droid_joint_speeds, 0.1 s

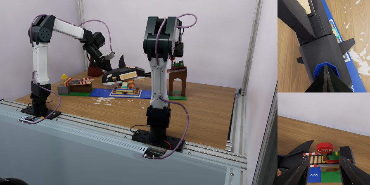R joints 8 81 66 -14 -8 -6, 434 -220 248, 83 25 -49, 30 -95 2, 44. L joints -14 98 77 -45 33 73, 362 119 140, 19 -61 -77, -97 -1 -24, 0. Camera -722 -550 503, 85 38 -37, 41 -91 0

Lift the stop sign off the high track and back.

[0.00, 0.15, 0.05, 0.09, 0.00, 0.00, 0.51, 0.00, 0.00, 0.00, 0.00, 0.00, 0.00, 1.00]
